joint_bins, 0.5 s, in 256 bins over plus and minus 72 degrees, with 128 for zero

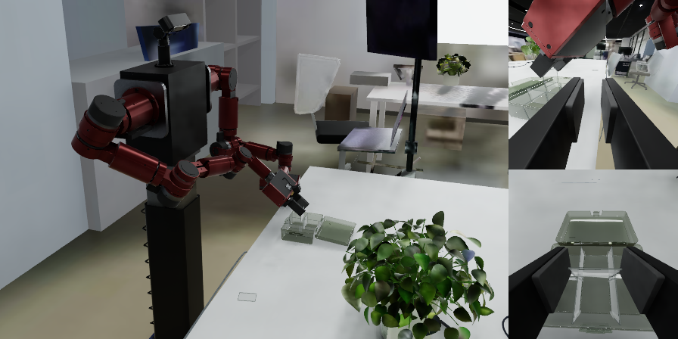R joints 145 -118 1 44 5 -70 -93, 513 -6 97, 77 4 -64, 4 -100 -1, 48. L joints -90 -94 105 -88 -87 64 91, 386 99 96, 18 -98 0, -98 -18 2, 16. Camera 946 -1676 866, -32 88 -34, 94 34 0

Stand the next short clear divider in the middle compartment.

128 124 124 120 129 129 127 151 128 128 128 128 128 128 128 51
